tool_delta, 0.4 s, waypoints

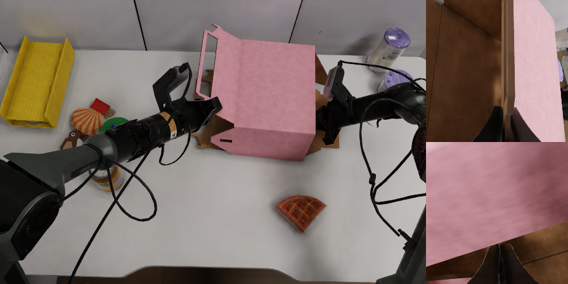R 240 833 419, -75 66 7, 32 27 91, 0. L 11 706 396, 68 46 57, 60 -80 -7, 2. Camera 863, 1 91 40, 100 -1 0

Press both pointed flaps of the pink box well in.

R491497498502499500500 L498497502501499500498
